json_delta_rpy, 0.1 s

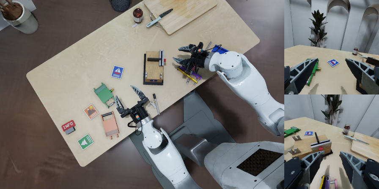R 491 -112 122, 74 37 -56, 50 -86 9, 41. L 471 204 110, 100 2 -8, 3 -99 16, 79. Camera 304 207 903, 14 -9 -99, -52 -85 0

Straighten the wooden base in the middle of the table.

{"right": {"position": {"x": 1.9, "y": 6.5, "z": 3.1}, "rotation": {"roll": -1.3, "pitch": 2.9, "yaw": 2.7}, "grip": 0.51}}
